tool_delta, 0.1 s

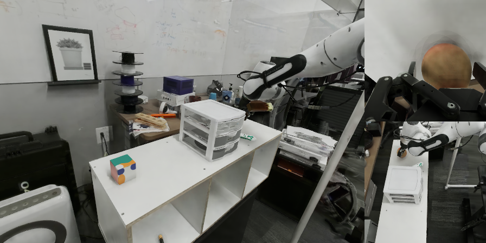R 342 362 928, -11 94 31, -95 -1 -32, 88. Camera 396, 3 39 92, 100 -8 0

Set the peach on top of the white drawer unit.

R496502512501499499500
